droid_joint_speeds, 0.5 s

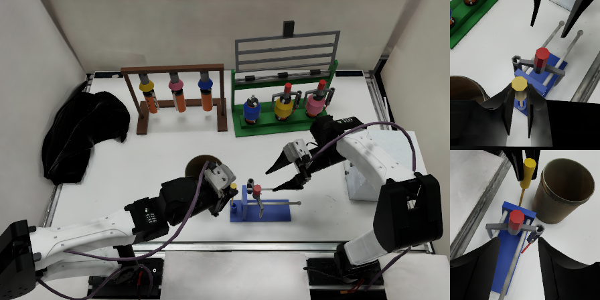R joints 14 87 63 -75 -73 -109, 198 -101 188, -26 92 -29, 94 32 16, 46. L joints -64 56 30 10 -8 -2, 173 7 187, 56 -78 -27, -82 -58 -1, 16. Camera -178 14 954, 52 1 -85, 0 -100 -2

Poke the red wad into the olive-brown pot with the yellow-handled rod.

[0.00, 0.00, 0.00, 0.00, 0.01, 0.00, 0.46, -0.01, 0.05, -0.08, 0.11, -0.01, -0.01, 1.00]
